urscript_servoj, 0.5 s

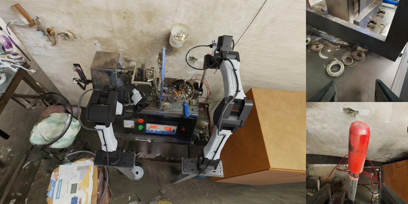R joints -2 113 111 -53 -1 -2, 511 -241 556, 59 1 -81, 2 -100 0, 54. L joints 1 106 30 32 51 35, 342 104 359, 46 -77 -43, -85 -53 4, 43. Camera -150 33 1266, 48 2 -88, 8 -100 2
servoj([-0.0339, 1.9665, 1.9456, -0.9177, -0.0246, -0.0402]) # right
rq_move(116) # right
servoj([0.0162, 1.8533, 0.5296, 0.5538, 0.8984, 0.6031]) # left
rq_move(145) # left

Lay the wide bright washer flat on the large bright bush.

servoj([-0.0383, 1.9919, 2.0207, -0.9316, -0.0259, -0.0317]) # right
rq_move(111) # right
servoj([-0.0020, 1.8797, 0.5643, 0.5648, 0.8603, 0.6037]) # left
rq_move(147) # left
